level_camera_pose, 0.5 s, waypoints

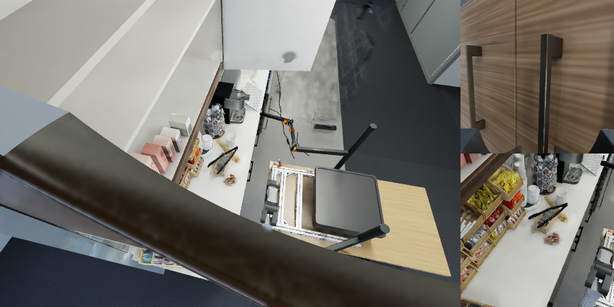R 63 1630 283, -77 64 -2, -64 -76 12, 38. Camera 1719, 0 84 54, 100 0 0
R516907321423564498436424512038

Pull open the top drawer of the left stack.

R512909320423563497437423513038
